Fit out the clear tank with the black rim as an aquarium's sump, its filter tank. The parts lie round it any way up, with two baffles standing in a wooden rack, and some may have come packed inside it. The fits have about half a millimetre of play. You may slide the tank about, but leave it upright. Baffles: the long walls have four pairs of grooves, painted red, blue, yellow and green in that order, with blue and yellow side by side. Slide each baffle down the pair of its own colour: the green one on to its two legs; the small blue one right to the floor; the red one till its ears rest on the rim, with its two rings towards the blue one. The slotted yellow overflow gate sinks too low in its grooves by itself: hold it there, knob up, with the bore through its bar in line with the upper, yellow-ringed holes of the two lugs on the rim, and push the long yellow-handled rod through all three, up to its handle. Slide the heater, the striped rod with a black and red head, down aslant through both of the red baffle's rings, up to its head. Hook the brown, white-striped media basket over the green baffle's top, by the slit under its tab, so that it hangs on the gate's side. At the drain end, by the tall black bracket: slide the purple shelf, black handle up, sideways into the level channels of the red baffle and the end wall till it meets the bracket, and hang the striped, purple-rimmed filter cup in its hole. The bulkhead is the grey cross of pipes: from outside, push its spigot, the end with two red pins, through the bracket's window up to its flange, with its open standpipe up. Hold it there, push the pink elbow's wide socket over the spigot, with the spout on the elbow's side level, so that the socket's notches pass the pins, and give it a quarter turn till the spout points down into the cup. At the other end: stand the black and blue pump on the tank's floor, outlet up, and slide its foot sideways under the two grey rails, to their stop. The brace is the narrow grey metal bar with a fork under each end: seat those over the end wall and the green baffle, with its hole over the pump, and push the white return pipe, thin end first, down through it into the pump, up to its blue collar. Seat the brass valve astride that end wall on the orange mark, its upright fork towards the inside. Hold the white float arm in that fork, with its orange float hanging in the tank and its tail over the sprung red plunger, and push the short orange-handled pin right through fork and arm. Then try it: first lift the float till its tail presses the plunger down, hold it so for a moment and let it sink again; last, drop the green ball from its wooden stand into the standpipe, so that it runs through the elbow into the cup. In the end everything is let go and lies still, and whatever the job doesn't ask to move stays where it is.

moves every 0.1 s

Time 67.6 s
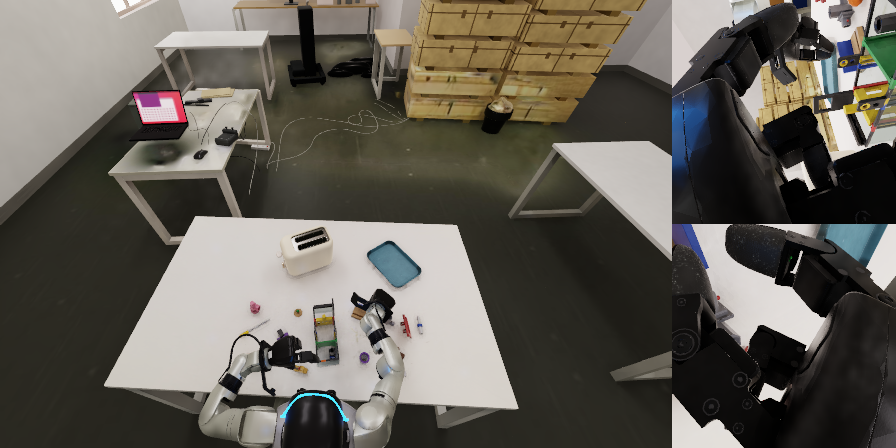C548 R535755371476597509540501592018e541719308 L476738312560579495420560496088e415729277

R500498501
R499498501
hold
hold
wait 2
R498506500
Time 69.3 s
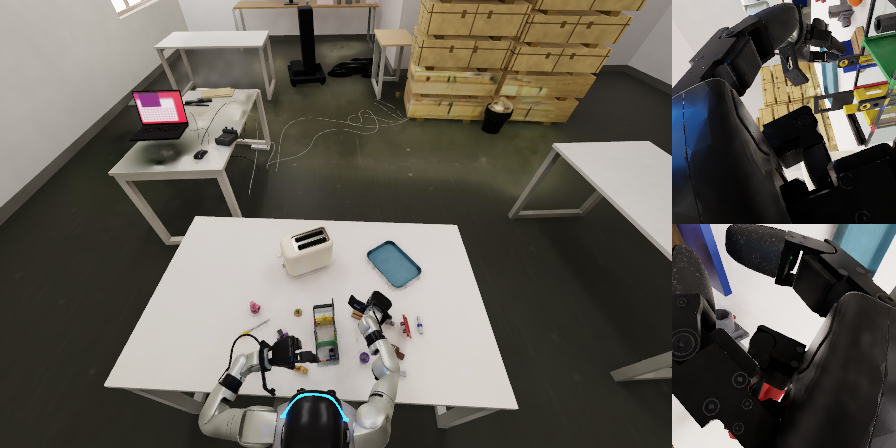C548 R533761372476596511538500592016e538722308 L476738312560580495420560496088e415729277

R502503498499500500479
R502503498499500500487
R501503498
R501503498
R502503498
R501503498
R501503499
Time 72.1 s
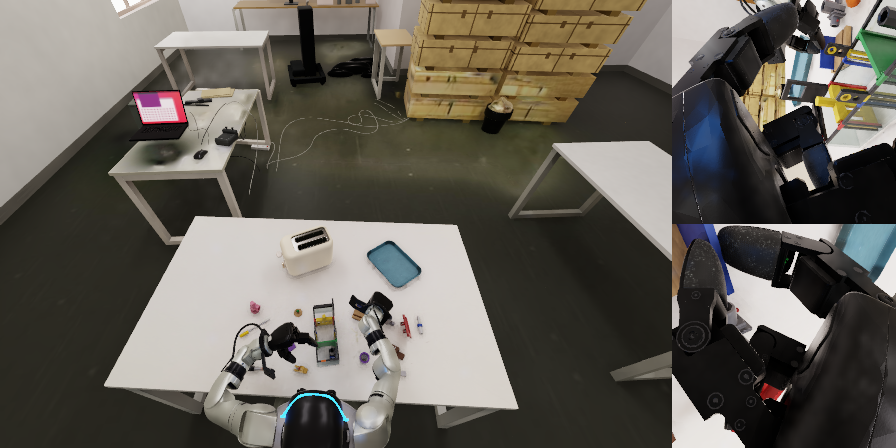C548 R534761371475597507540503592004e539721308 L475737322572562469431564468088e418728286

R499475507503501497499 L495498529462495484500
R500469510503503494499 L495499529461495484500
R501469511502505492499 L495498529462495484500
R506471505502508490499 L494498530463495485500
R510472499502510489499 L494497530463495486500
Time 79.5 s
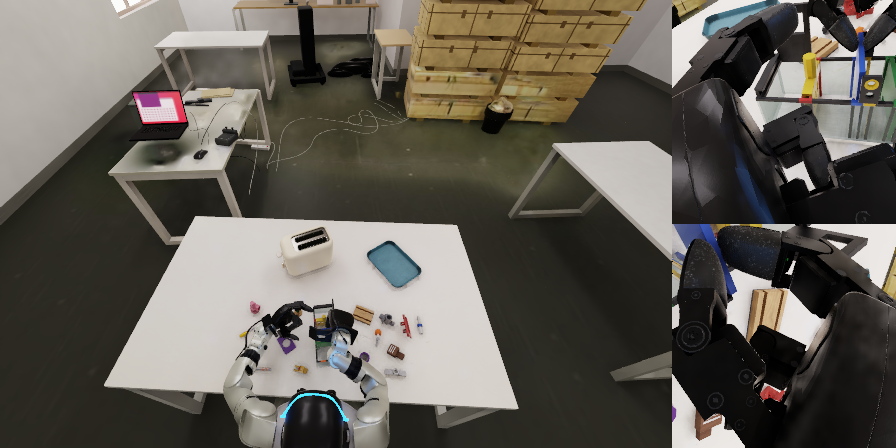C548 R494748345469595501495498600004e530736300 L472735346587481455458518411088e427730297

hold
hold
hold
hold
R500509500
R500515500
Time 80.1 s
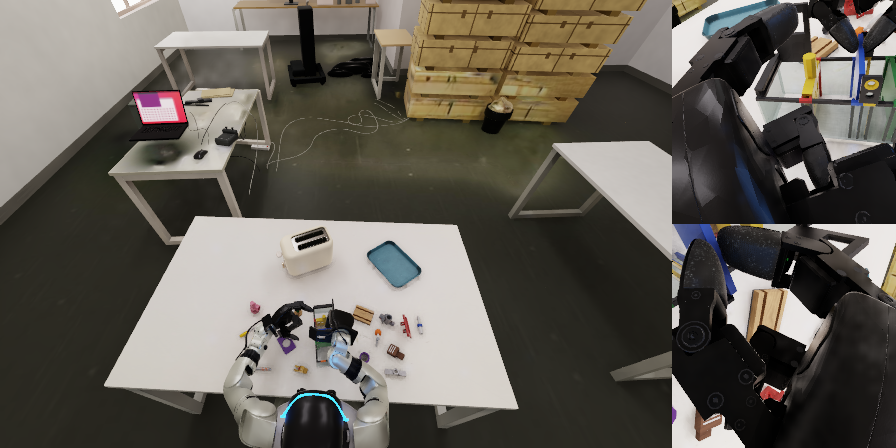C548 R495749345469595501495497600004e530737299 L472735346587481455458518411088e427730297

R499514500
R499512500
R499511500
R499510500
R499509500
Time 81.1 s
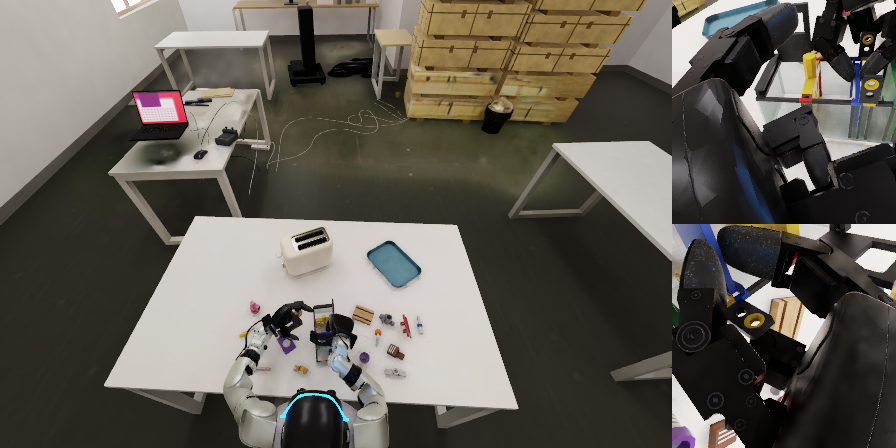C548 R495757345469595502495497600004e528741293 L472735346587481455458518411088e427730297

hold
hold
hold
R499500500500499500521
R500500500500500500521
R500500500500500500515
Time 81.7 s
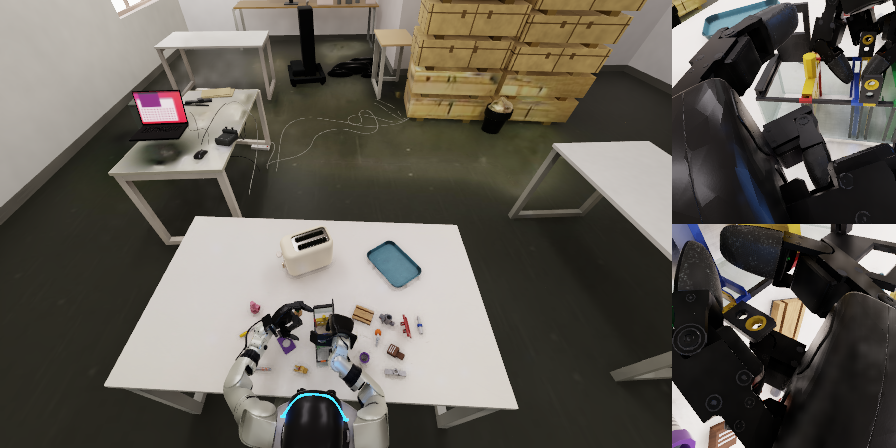C548 R494758345469595502495497600010e528742293 L472735346587481455458518411088e427730297

R500500500499500500510
R500500500499500500508
R500500500500500500506
R500500500500500500505
R500500500500500500505
R500500500500500500505
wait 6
R498494499
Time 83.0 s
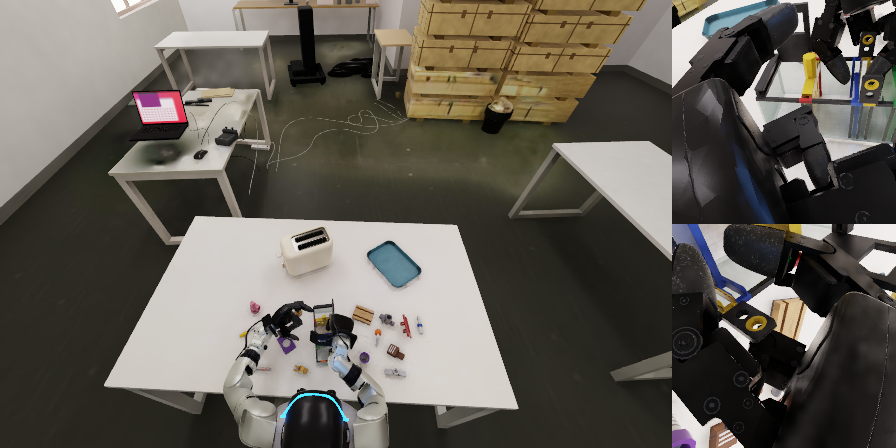C548 R494758345469595501495497600015e528741294 L472735346587481455458518411088e427730297

R497489499
R497483499
R497482499
R498482499
R499483499
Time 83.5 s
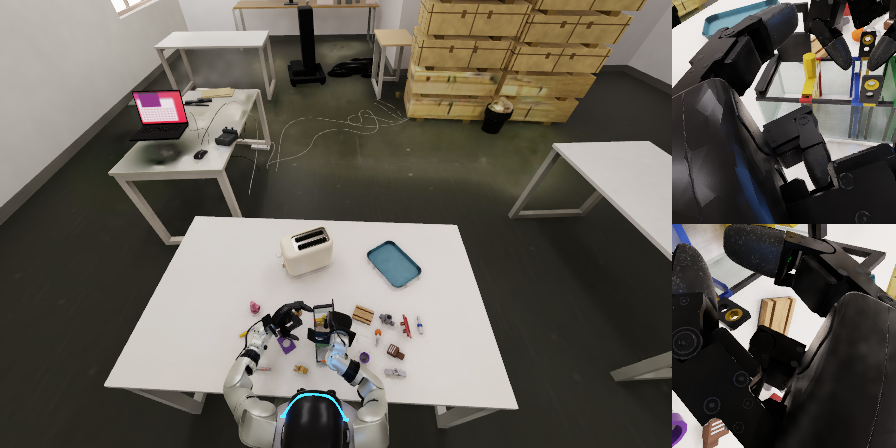C548 R493751345468595501495498600015e528738298 L472735346587481455458518411088e427730297

R501483499
R501484500
R503484500
R504485501e499497503
R508487503e501499501
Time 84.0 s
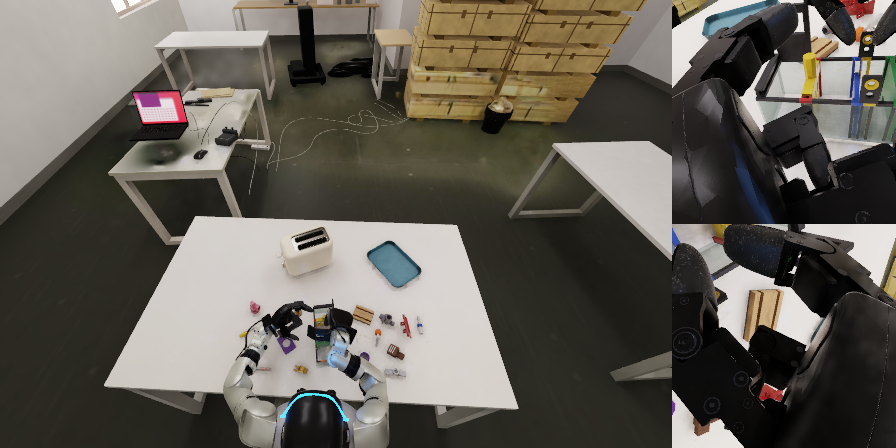C548 R493744345468595500494498600015e529735301 L472735346587481455458518411088e427730297

R512489505500502501500
R516494505499502501500
R517497506498502502500
R517500505498502502500
R516502505498502502500
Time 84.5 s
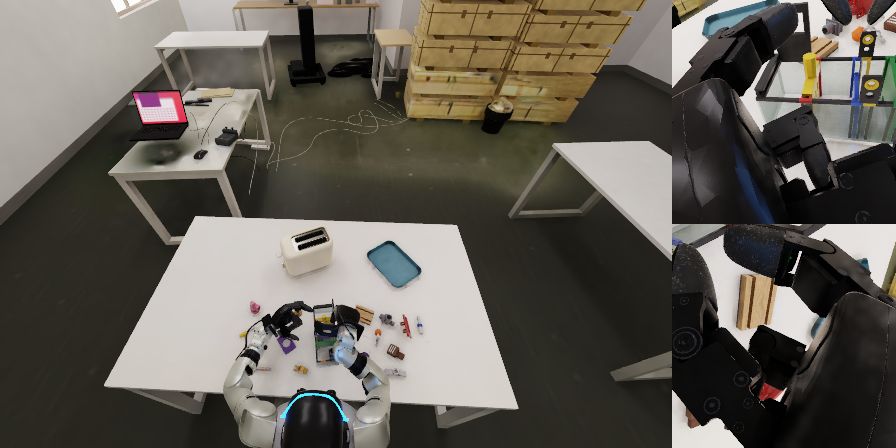C548 R500743347467594499497500600015e532735301 L472735346587481455458518411088e427730297

R516504505
R516504506499501501500
R518505506498502502505
R520506506498502502505
R537511506497507501505
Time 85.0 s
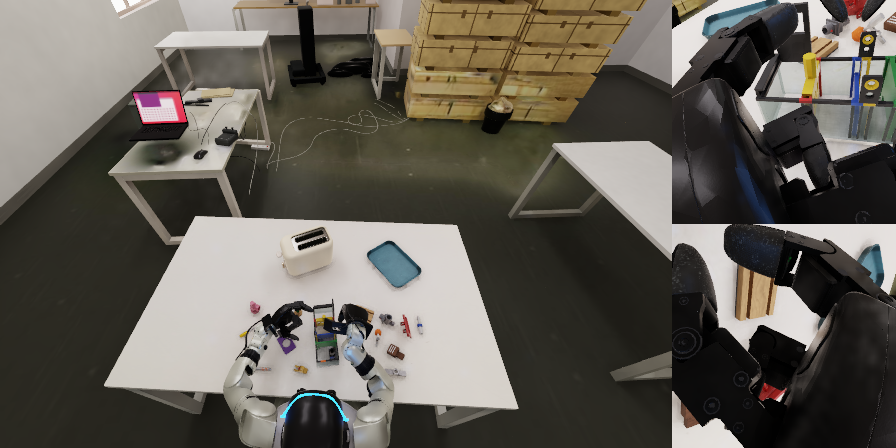C548 R507745349465594498500503600016e537736297 L472735346587481455458518411088e427730297

R553514506496510499505
R566513501497516496516
R568511496497518495516
R569509492499520493528
R568507491499520492524
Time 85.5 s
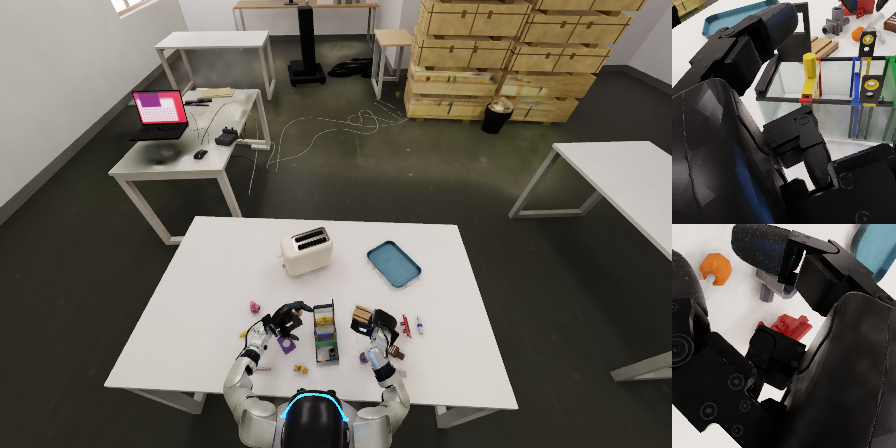C548 R535752346472596499524508597031e547737289 L472735346588481455458518411088e427730297

R562511484499522487519
R556516478498524484513
R539516476499521483512
R524512478499516483510
R513508483499511487509
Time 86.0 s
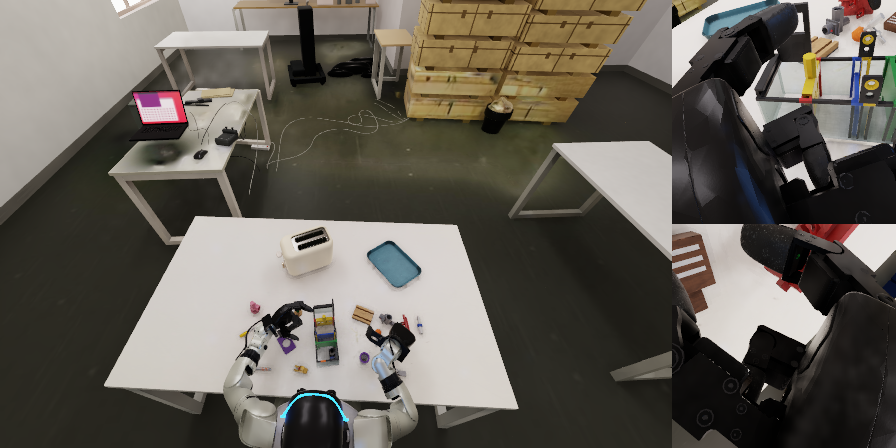C548 R552759337493600500551503586043e551737281 L472735346588481455458518411088e427730297

R509506487500508490508
R508505490500506493508
R507505490499505493507
R505504493499504495506
R505502496499503497505e496505496
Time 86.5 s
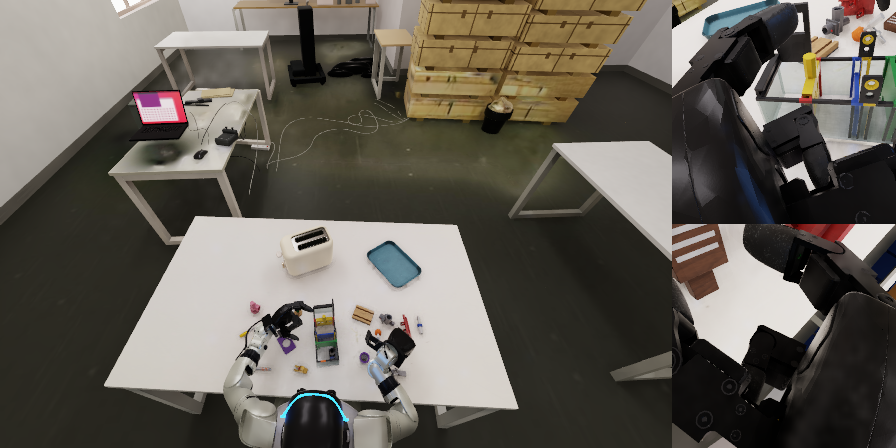C548 R553761334502600500556499583047e550738280 L472735346588481455458518411088e427730297

R504501498500502499505e496505496
R505500498500501499505
R506499498500501498505
R504500499500501498505
R503499499500501499505
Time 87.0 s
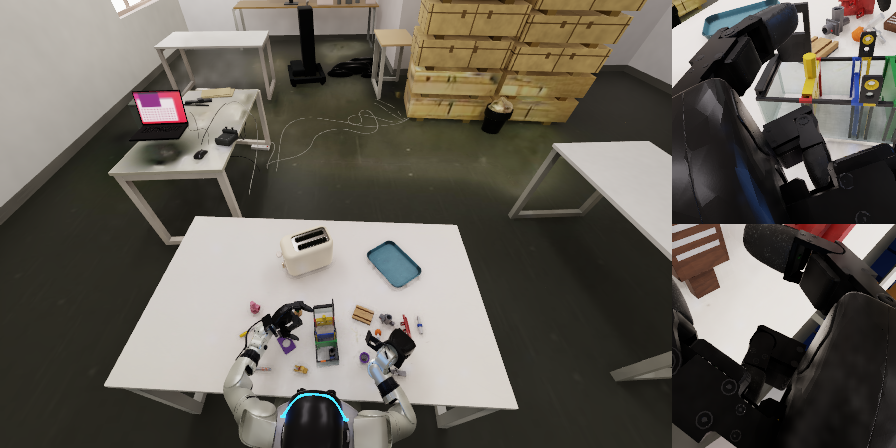C548 R553761333502600500557499582047e549739279 L472735346588481455458518411088e427730297

R503500499500501499505
R502501499
hold
hold
hold
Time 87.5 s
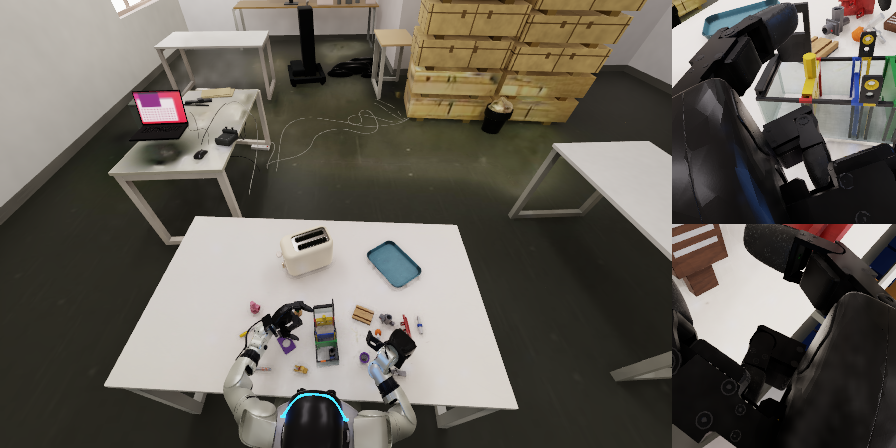C548 R554761333503600500557498582047e549739279 L472735346588481455458518411088e427730297

hold
R498506501500499500500
R497510501
R496512501499498501500
R497508501
R498507501
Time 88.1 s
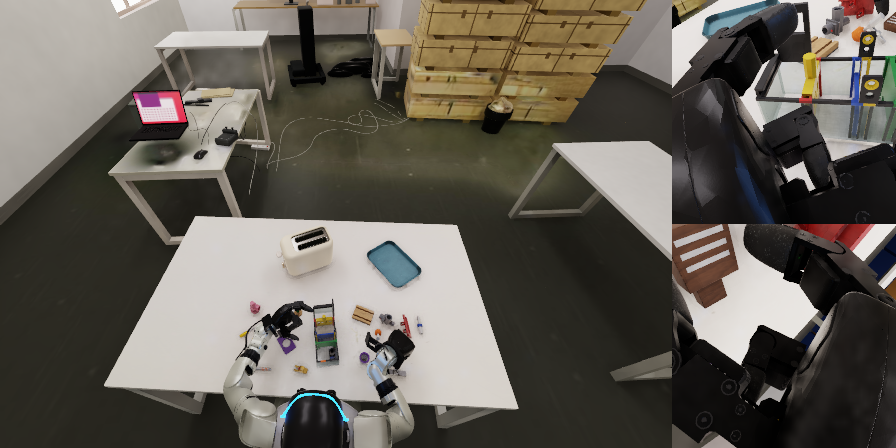C548 R553764334504600500556498583048e548740278 L472735346588481455458518411088e427730297

R498508500
R498510500
R498508500
R498507500
R498506500
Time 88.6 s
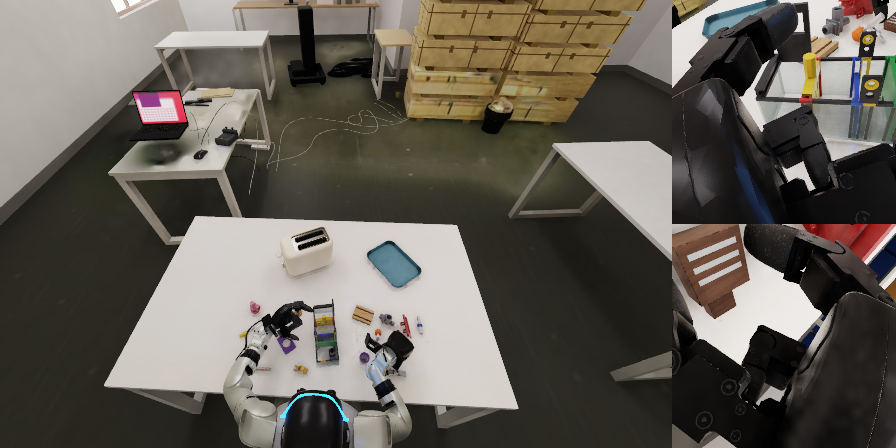C548 R553767334504600500556498583048e547742278 L472735346588481455458518411088e427730297

R498504500
R498502500
R498502500500500501490
R498502500500500501490
R498502500500500502460
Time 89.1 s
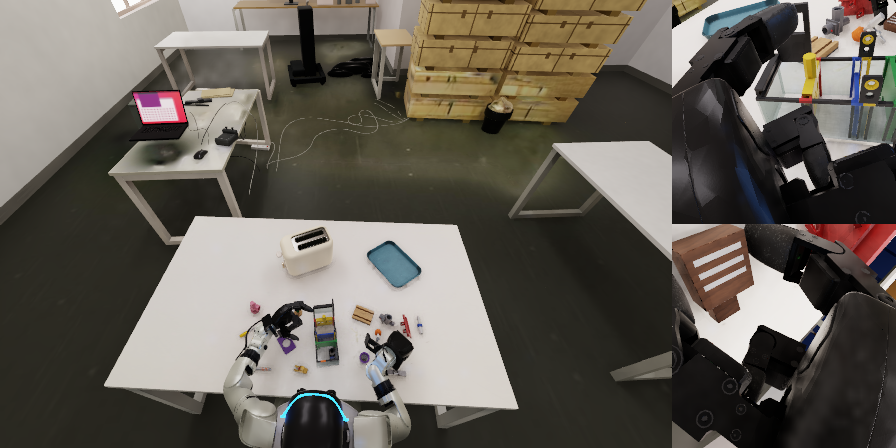C548 R553768334503600500556498583040e546742278 L472735346588481455458518411088e427730297

R499501500500499501460
R499501500500499501468
R499501500500499501469
R499501499500500501469
hold
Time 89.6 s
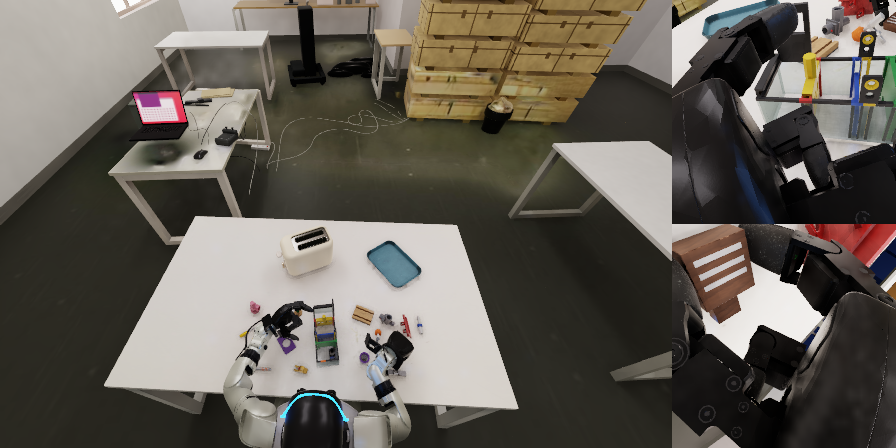C548 R553768334503600501556498583035e546742277 L472735346588481455458518411089e427730297

hold
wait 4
R500493500
R500486500
R501486501
R503488504503500497490
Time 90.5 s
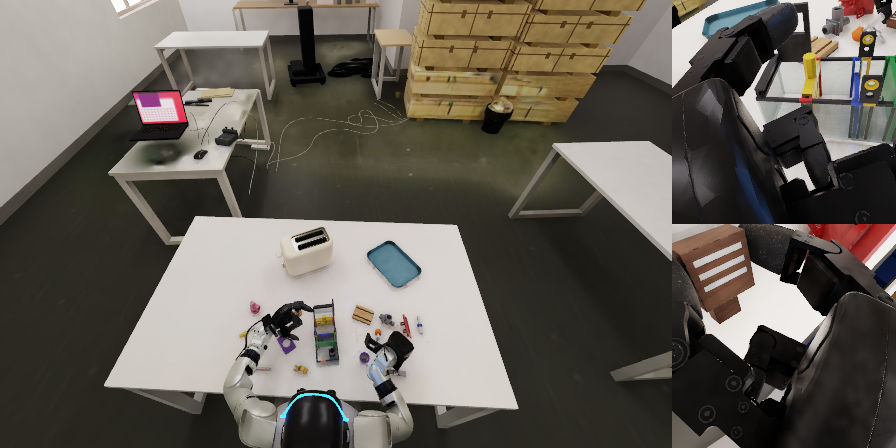C548 R552766333500600498556502583035e547741278 L472735346588481455458518411089e427730297

R502493504503500498490
R503494504503500498490
R503494504503500498490
R503494504503500498490
R503495503
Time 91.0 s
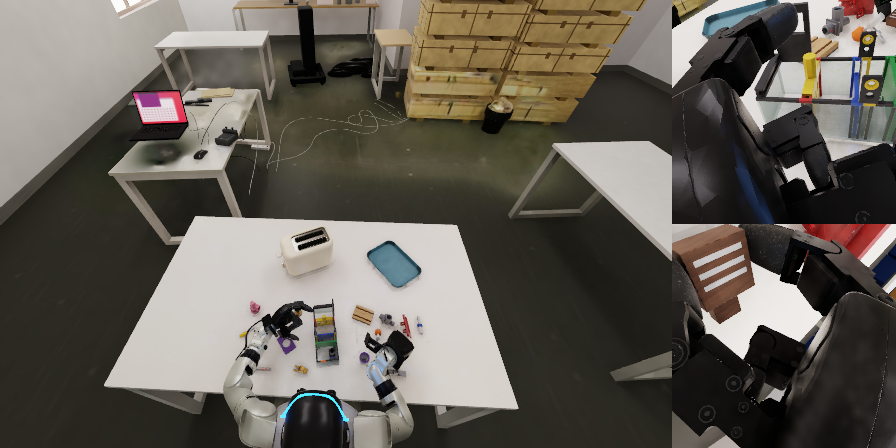C548 R553765333501600499555500583035e548741278 L472735346588481455458518411089e427730297

R502497502
R501498502
hold
hold
hold
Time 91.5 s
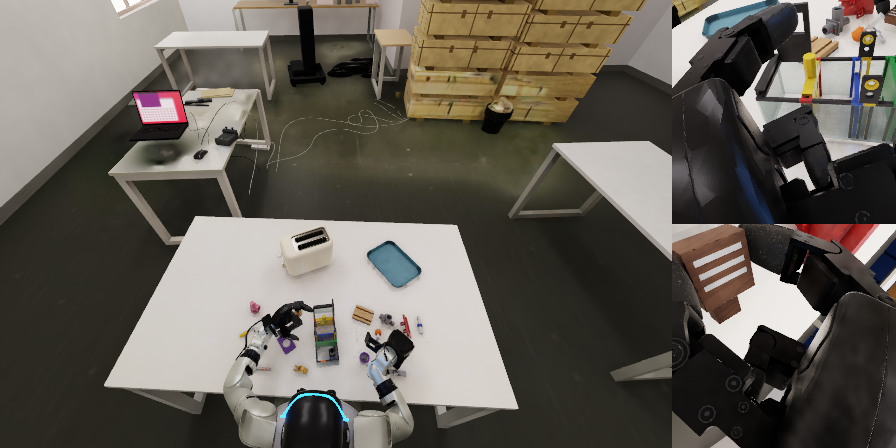C548 R553764334502600501555498583035e548741278 L472735346588481455458518411089e426730297

hold
L494496501501498502500
L489492502502495503500
L479484504505490505500
L473479505506486506500
L468475506507483507500
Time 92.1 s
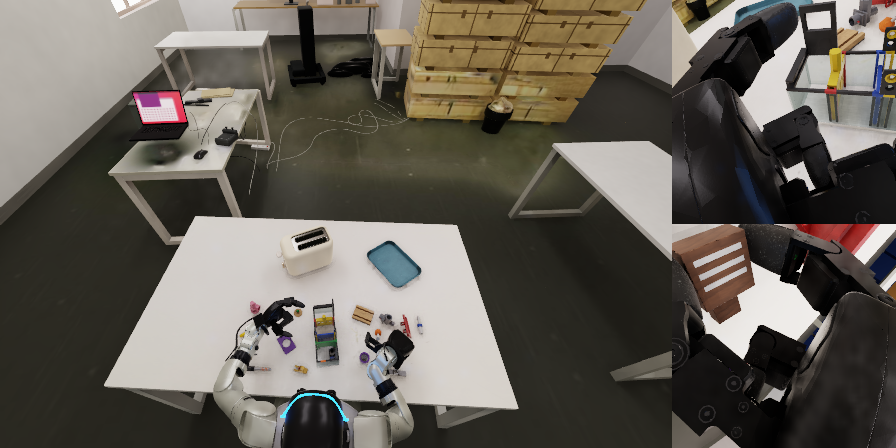C548 R553764334502600501556498583035e548741278 L464730348594491466469521407089e421726294

L467473506507483507500
L469474506507484506500
L471475506507485505500
L477480505505487503500
L480483504504489503500
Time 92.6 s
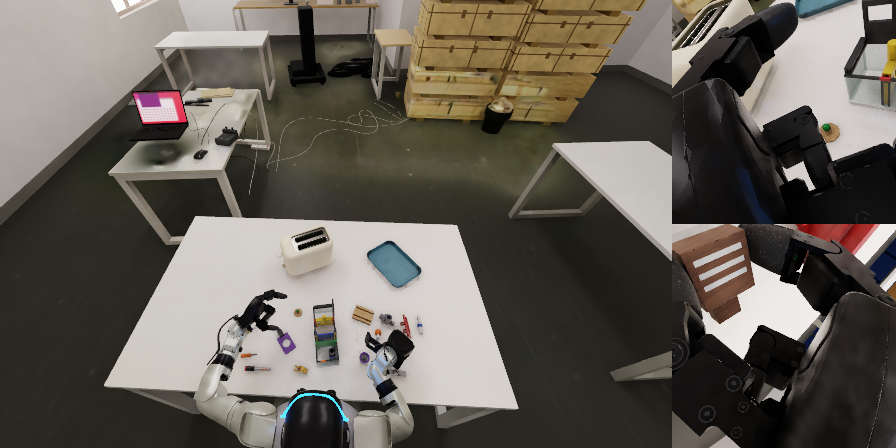C548 R553764334502600501556498583035e548741278 L452720350599503487487528405089e414719288

L488490502502494501500
L492494501501497500500
L496498501
L496499501
L496499501
L496499501
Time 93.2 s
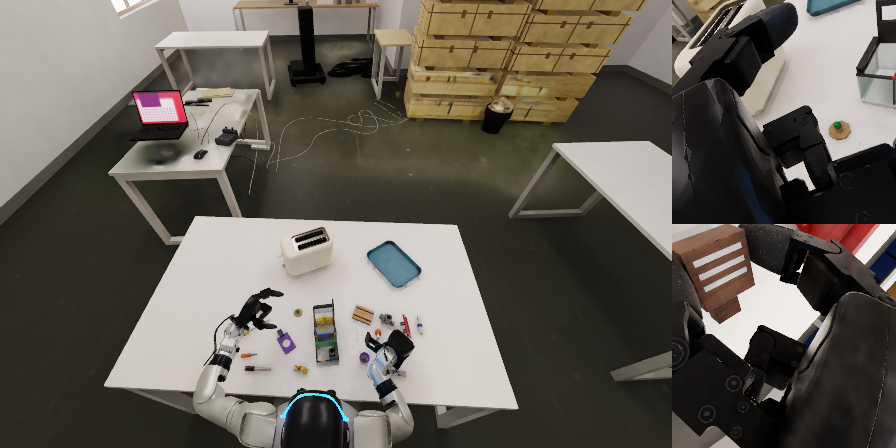C548 R553764334502600501556498583035e548741278 L450718351599503490490529405089e413717287

L497500500
L498500500
hold
hold
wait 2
R500492500501499502490
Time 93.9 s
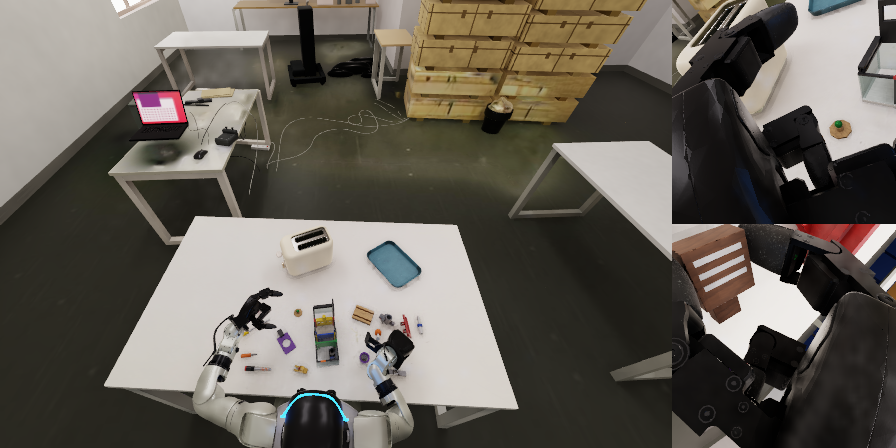C548 R553764334502600501556498583035e548740278 L450718351600503491490529405089e413717287

R499484501502498504490
R498467503505496508490
R496456505507495512490
R495440506509492517490
R493431506510491520490
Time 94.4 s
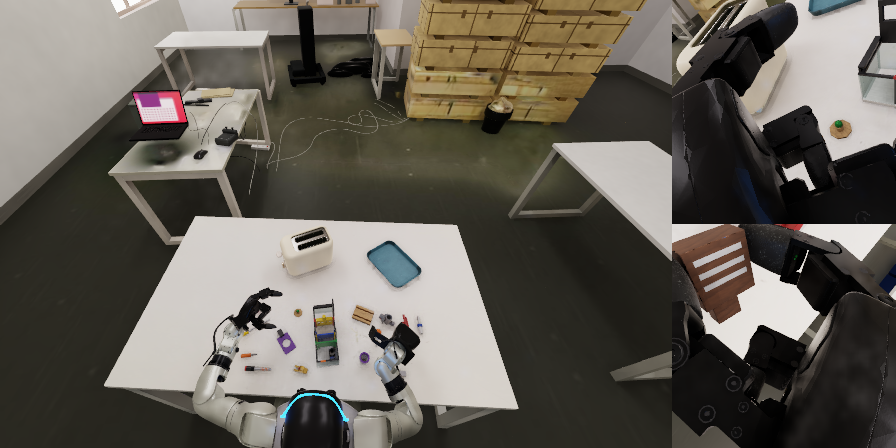C548 R552747336486599509551499586035e554734281 L450718351600503491490529405089e413717287

R493423506512490522490
R492423505512490522490
R493425504511490522490
R494427504510490522490
R496437504508491520490e509463514
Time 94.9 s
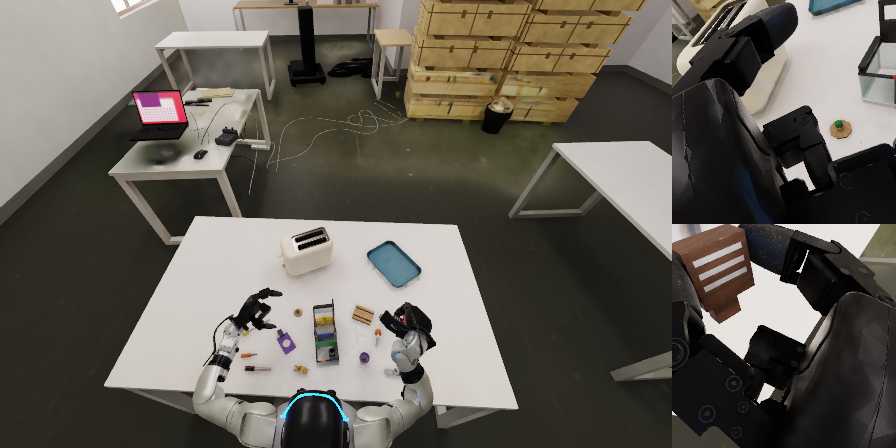C548 R549713340455586524538494592035e560721289 L450718351600503491490529405089e413717287

R497446503506492517490e508465510
R498459502504494514490
R497468503503495513490
R500478501502497509490
R501483501501498506490e504484498
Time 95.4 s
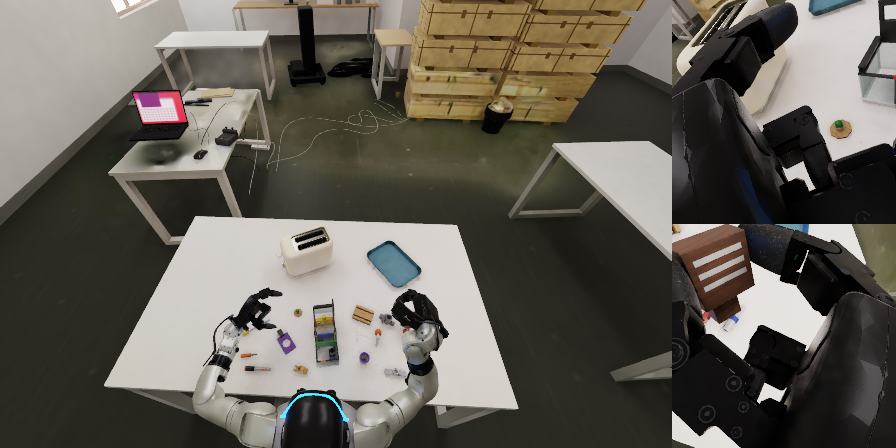C548 R548696341439574527533492594035e561710294 L450718351600503491490529405089e413717287

R500487500500498504490e505486495
R499489501500498504490
R498495501499498504490
hold
hold
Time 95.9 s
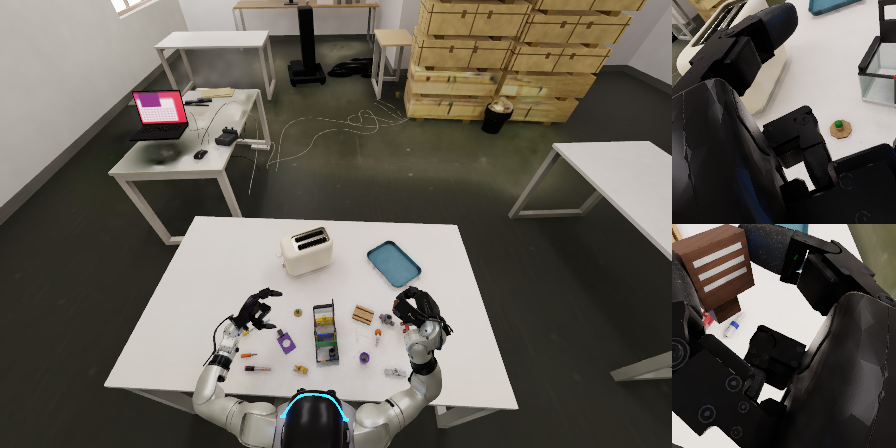C548 R548693341436572527531493595035e562706293 L450718351600503491490529405089e413717287

hold
hold
hold
hold
hold
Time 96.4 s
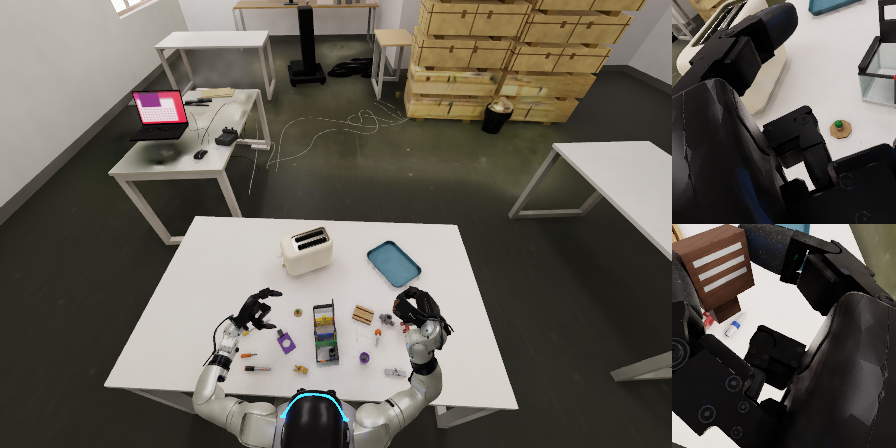C548 R548693341435571526531493595035e562706293 L450718351600503491490529405089e413717287

R499502501500499500490e500502500
R496508503498497499490e499504501
R492517506496493498490e497509502
R486528509494488497490e496514504
R479537511493483497490e494518504
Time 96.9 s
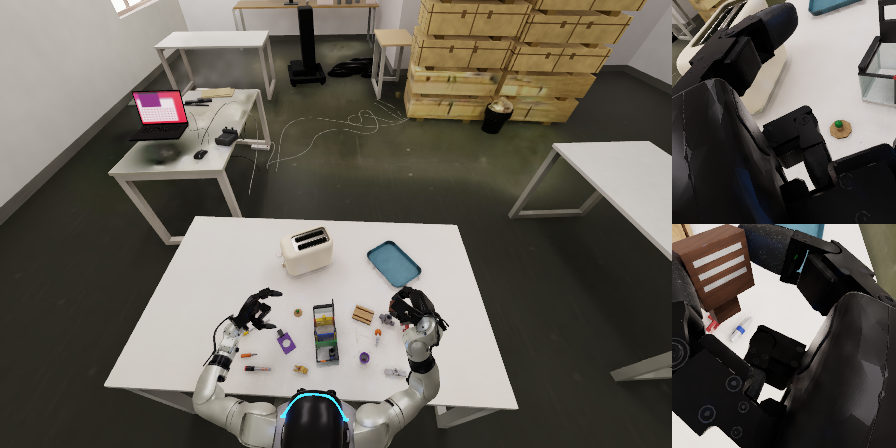C548 R545699344435574517522498597035e561710294 L450718351600503491490529405089e413717287

R472542511493479498490e492521504
R464545510495476500490e490524504
R457545507497474504490e488527502
R450543503500472510490e487529500
R443538498503472516490e485530498
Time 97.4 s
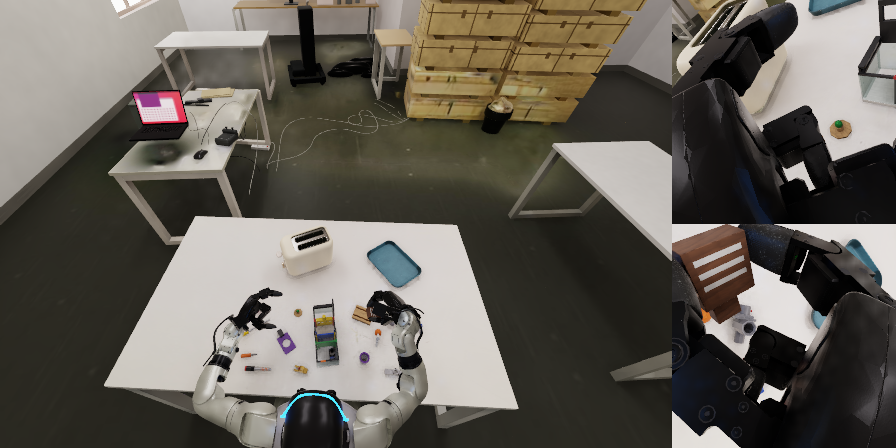C548 R528720347429570487486504599035e556721295 L450718351600503491490529405089e413717287

R438530492506473523490e484531495
R436519487507476530490e482531493
R439507484508481537490e480531490
R445494484507488543490e479529488
R454484485505494547490e478528486
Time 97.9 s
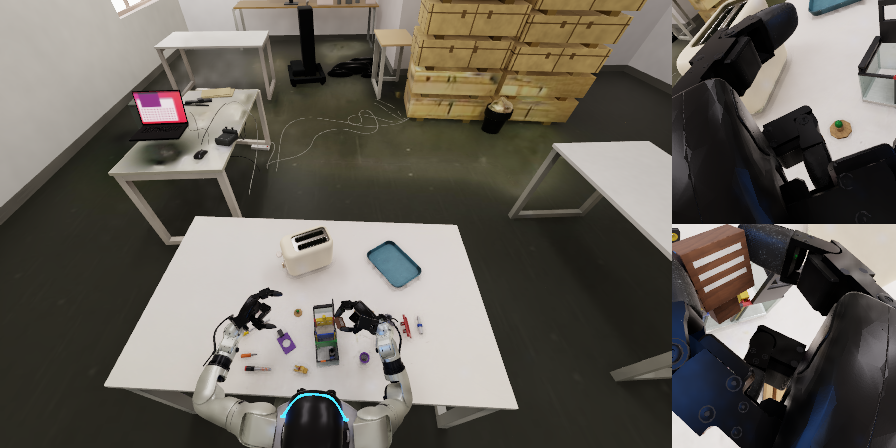C548 R502728343410531470464482592035e548735291 L450718351600503491490529405089e413717287

R466476488502500549490e477525485
R478472492499504550490e477522484
R490471497496509549490e478519484
R501475501493511546490e479516484
R509481504491513542490e481514484
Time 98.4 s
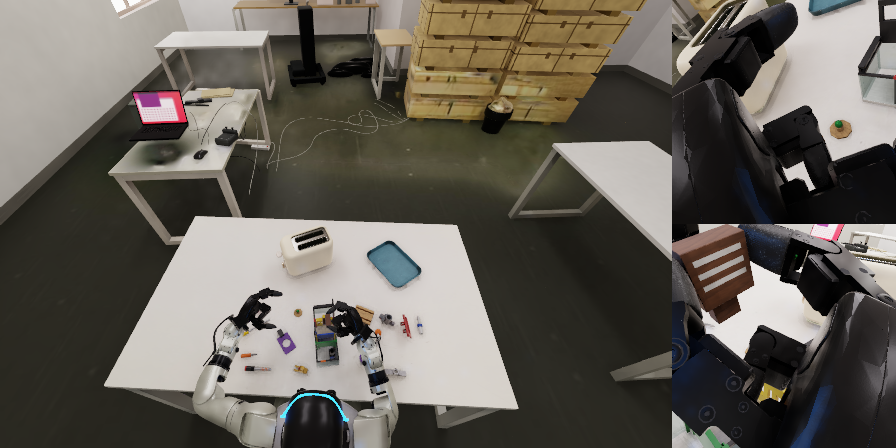C548 R495720343408464484494471596035e538744284 L450718351600503491490529405089e413717287

R513486505490512536490e483511486
R514491504491511530490e485508488
R512495503492508523490e488506490
R507496501495505515490e492504494
R502496499498502508490e496502497
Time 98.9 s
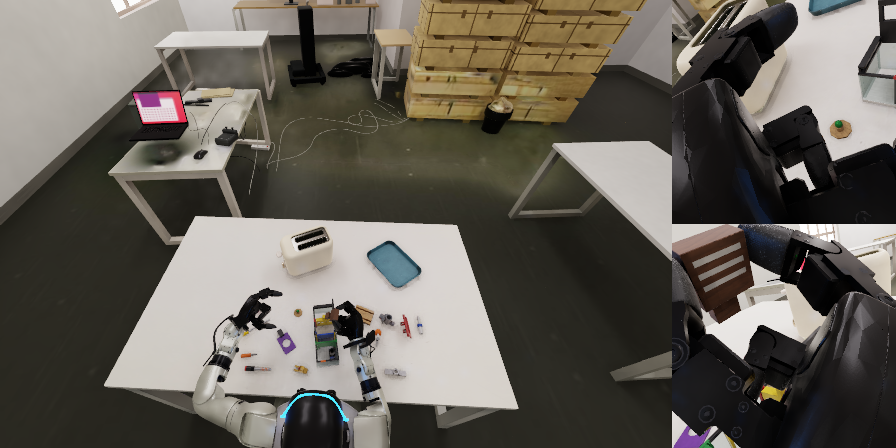C548 R500718345424435503517485597035e533747280 L450718351600503491490529405089e413717287

R499497497500500504490
R498497496501499503490
R497497496501498503490
R497497496501498503490
R498497496
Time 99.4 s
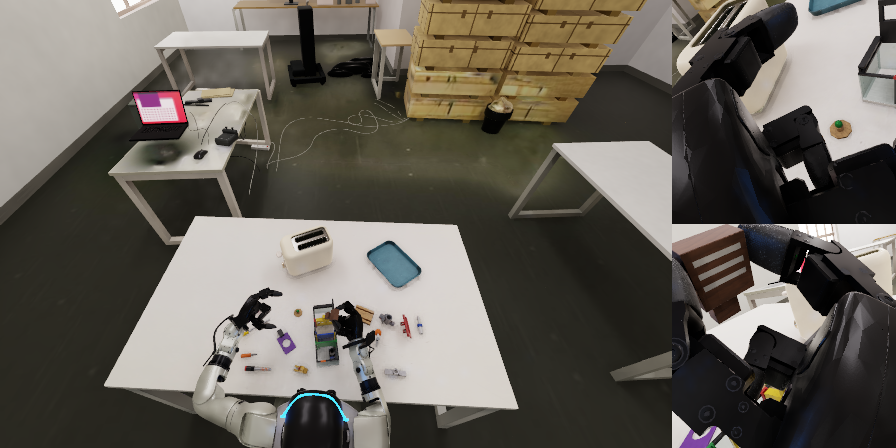C548 R500718345426433503518485597035e533747280 L450718351600503491490529405089e413717287

R499497497
R499497498
hold
hold
hold
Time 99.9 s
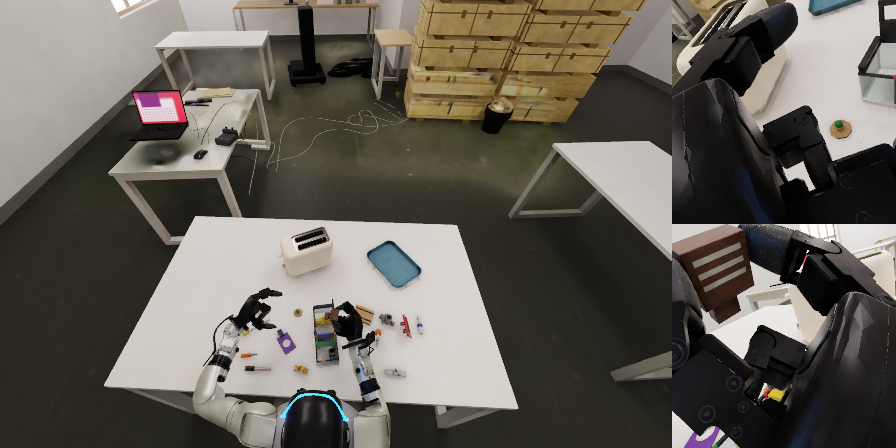C548 R500717345427432502517485597035e533747280 L450718351600503491490529405089e413718287

R495494500 L513500499498503491491
R490489500 L526499498495507481491
R483481500501501500490 L542498497491511469477
R478477499 L549498497489514464479
R480479499502501499490 L549498496489514464471
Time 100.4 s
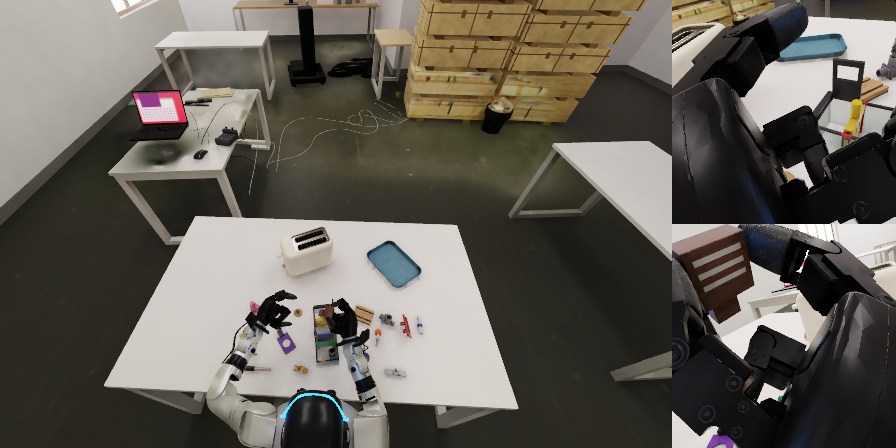C548 R495710345428431502518484597035e530747282 L464718350592465481488523403068e419727291

R483483499 L547499496489514466479
R489491500 L539498496492511473479
R494496500 L533498497494510478486
R497499500 L523499498496507485488
R498499500 L519499497497506489493
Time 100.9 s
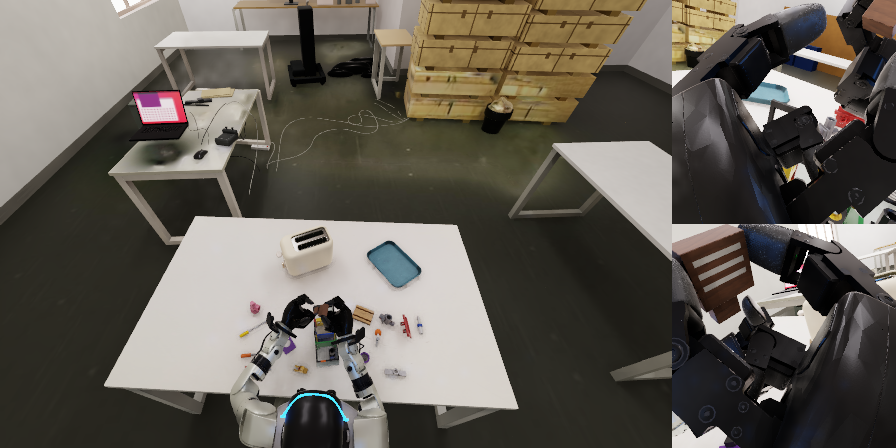C548 R492707344428431502519483597035e529746284 L477717349570433477483516403043e431737294

L512499497499504494500
L509498497500503497500
L506499497
L506499497
L506498496
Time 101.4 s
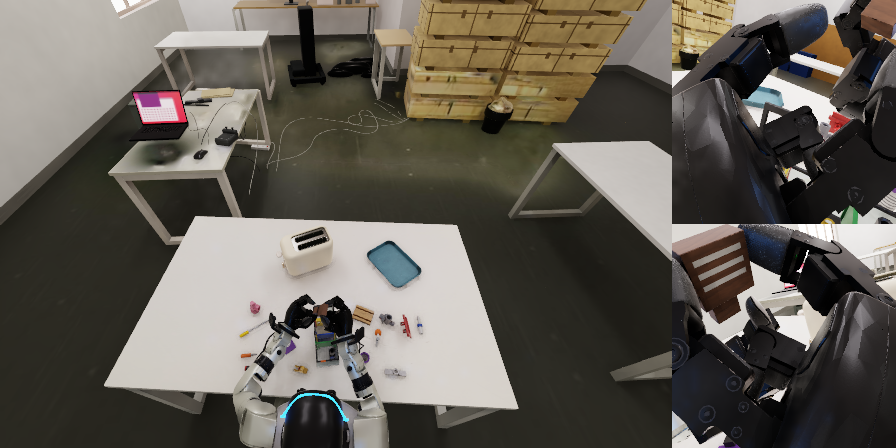C548 R491707344427432502518483597035e529746284 L478717349568430477483516403041e432738294

L506499496
L505498497
L503499498
L502499499
hold
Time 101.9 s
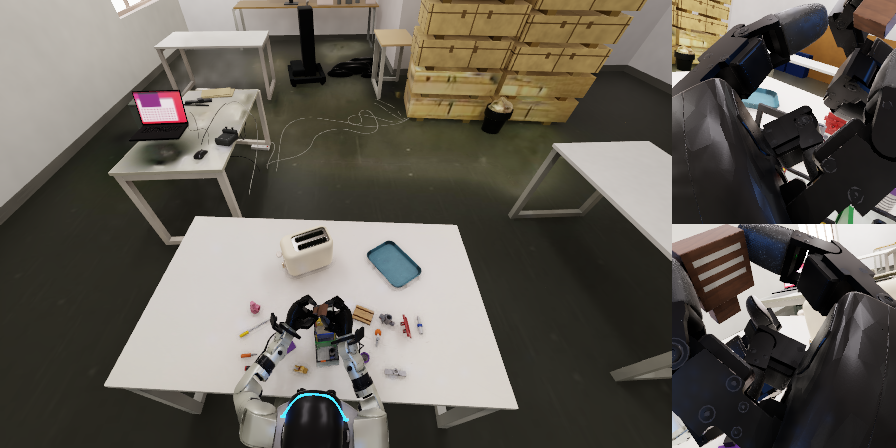C548 R491707344427432502518483597035e529746284 L480717349567430475481516403041e433738295

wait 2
L504495498500501499500
L508489496
L510487495
L510489496
L506494498
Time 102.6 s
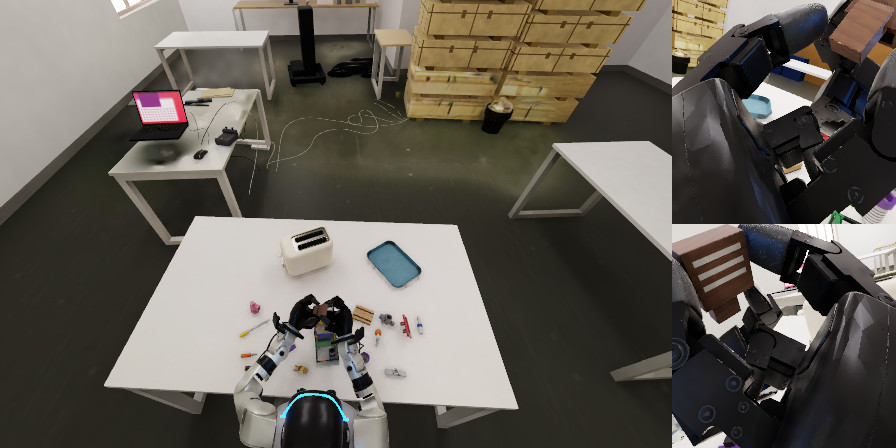C548 R491707344427432502518483597035e529746284 L483713347565429475481517403041e433737295

L502498499
L501501500500500500461
L500501500500500500461
L500501501500499500474
L499501501500499501485
